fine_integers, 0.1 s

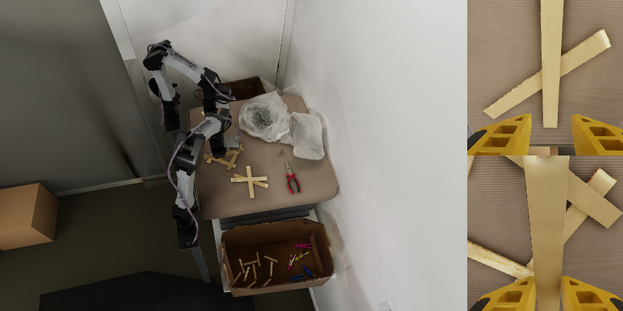R 197 -21 56, -1 -1 -100, -1 -100 1, 18. L 201 216 60, -2 1 -100, -6 -100 -1, 31. Camera 107 -809 1262, 11 53 -84, 98 -21 0
19661,-2058,5559,31289,-175,-118,1751,20083,21618,6027,-31336,961,331,3148

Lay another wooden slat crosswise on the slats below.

19718,-2064,5486,31394,-964,-473,1340,19793,21587,5921,-31433,727,124,3228
